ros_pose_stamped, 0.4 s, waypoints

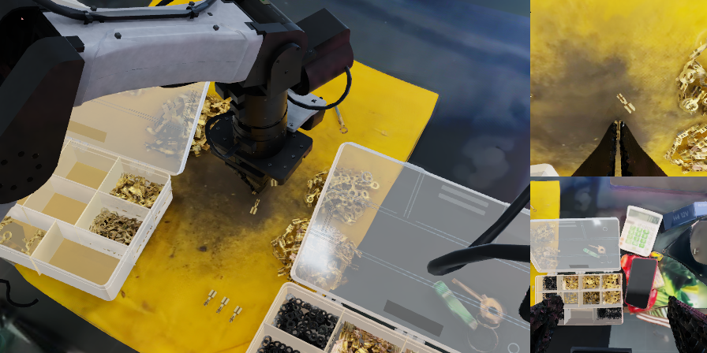R 281 -276 306, 47 1 -88, 1 -100 0, 94. L 391 78 21, -3 1 -100, -6 -100 -1, 6. Camera 18 -161 739, 45 28 -85, 52 -86 -1
right_pose: {position: {x: 0.2810, y: -0.2759, z: 0.3055}, orientation: {x: -0.970, y: -0.006, z: -0.244, w: 0.002}}
right_gripper: {position: 0.0940}
left_pose: {position: {x: 0.3909, y: 0.0780, z: 0.0207}, orientation: {x: -0.999, y: 0.030, z: 0.013, w: 0.003}}
left_gripper: {position: 0.0059}

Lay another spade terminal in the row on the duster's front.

right_pose: {position: {x: 0.2810, y: -0.2759, z: 0.3057}, orientation: {x: -0.970, y: -0.005, z: -0.245, w: 0.002}}
left_pose: {position: {x: 0.3915, y: 0.0776, z: 0.0408}, orientation: {x: -1.000, y: 0.030, z: 0.005, w: 0.002}}
left_gripper: {position: 0.0028}
